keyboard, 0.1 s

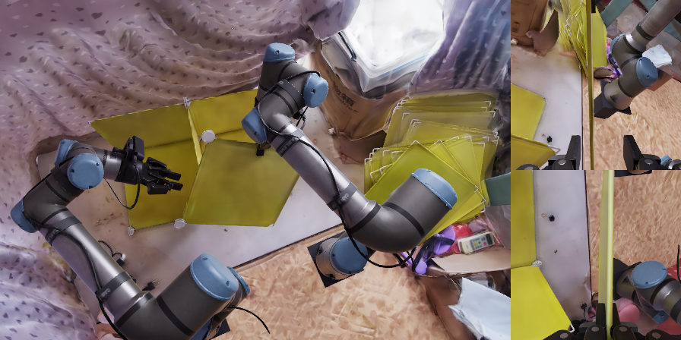R 14 1086 354, -13 79 -59, 31 -54 -79, 5. L -229 1082 260, 83 55 -10, 26 -53 -80, 41. Camera 1606, 0 96 26, 100 0 0

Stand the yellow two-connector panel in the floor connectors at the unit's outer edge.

R> r1 s1 x5 L> r1 x1
